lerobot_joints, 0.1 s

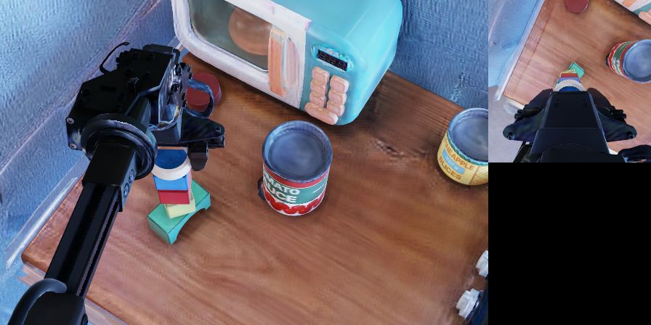R joints 24 13 5 0 64 -8, 334 148 141, 10 6 -99, 52 -86 1, 40. Camera 94 -88 781, 37 24 -89, 55 -84 0
{"j1.pos": 23.8, "j2.pos": 12.7, "j3.pos": 5.3, "j4.pos": 0.4, "j5.pos": 63.5, "j6.pos": -8.2, "grip.pos": 78}

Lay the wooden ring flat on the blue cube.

{"j1.pos": 24.0, "j2.pos": 13.7, "j3.pos": 4.6, "j4.pos": 0.4, "j5.pos": 64.3, "j6.pos": -8.1, "grip.pos": 0}
